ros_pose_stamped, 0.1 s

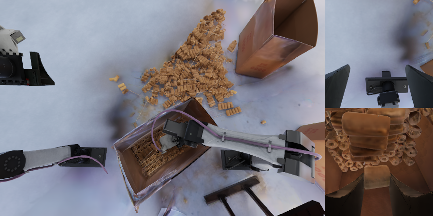R 130 -107 153, 7 8 -99, 87 48 10, 35. L 272 457 412, 46 -2 -89, -3 -100 1, 87. Camera 53 6 830, 28 1 -96, 2 -100 -1
right_pose: {position: {x: 0.1299, y: -0.1074, z: 0.1533}, orientation: {x: 0.506, y: 0.861, z: 0.054, w: 0.009}}
right_gripper: {position: 0.0355}
left_pose: {position: {x: 0.2716, y: 0.4571, z: 0.4125}, orientation: {x: 0.972, y: -0.013, z: 0.235, w: 0.006}}
left_gripper: {position: 0.0868}

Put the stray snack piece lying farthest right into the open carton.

right_pose: {position: {x: 0.1309, y: -0.1096, z: 0.1340}, orientation: {x: 0.486, y: 0.872, z: 0.042, w: 0.024}}
right_gripper: {position: 0.0338}
left_pose: {position: {x: 0.2717, y: 0.4570, z: 0.4125}, orientation: {x: 0.972, y: -0.013, z: 0.235, w: 0.006}}
left_gripper: {position: 0.0870}
